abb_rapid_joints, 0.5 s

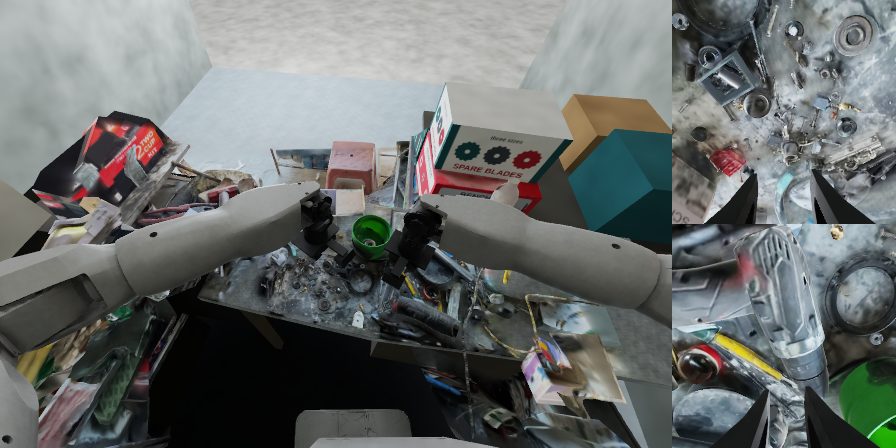R joints -54 -45 80 105 25 -2 81, 473 -105 123, -5 4 -100, 54 84 1, 21. L joints 57 43 -81 -100 -24 18 80, 517 109 125, 0 0 -100, -77 64 0, 31. Torso joints -39. Base. Head 0 55. Camera 162 58 767, 57 0 -82, -1 -100 -1
T_ROB_R: MoveAbsJ [-53.7,-45.2,79.6,105.2,24.9,-2.1,80.7], vmax, fine, tool0;
T_ROB_R: g_MoveTo 21.1;
T_ROB_L: MoveAbsJ [57.2,42.8,-81.5,-100.4,-24.0,17.9,80.0], vmax, fine, tool0;
T_ROB_L: g_MoveTo 31.5;
Set_torso [-39.1];
Set_base [0.0,0.0,0.0];
Set_head [0.0,55.4];

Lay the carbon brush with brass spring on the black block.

T_ROB_R: MoveAbsJ [-56.6,-41.2,85.0,107.7,27.9,2.9,81.2], vmax, fine, tool0;
T_ROB_R: g_MoveTo 21.0;
T_ROB_L: MoveAbsJ [55.3,50.1,-81.7,-105.2,-23.0,22.3,76.7], vmax, fine, tool0;
T_ROB_L: g_MoveTo 30.9;
Set_base [-0.1,0.0,0.0];
